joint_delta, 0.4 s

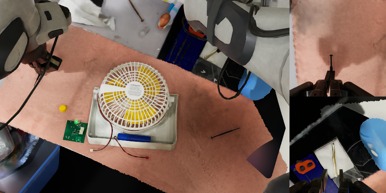R joints 36 44 -14 -91 17 131 54, 630 -8 56, -4 3 -100, -64 -77 0, 26. L joints 19 17 -9 -148 11 164 2, 437 370 21, 1 0 -100, -3 -100 0, 4. Camera 153 48 867, 34 8 -94, 32 -95 4

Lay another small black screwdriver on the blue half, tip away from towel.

R543363477307487557538499 L529434458494467432650496
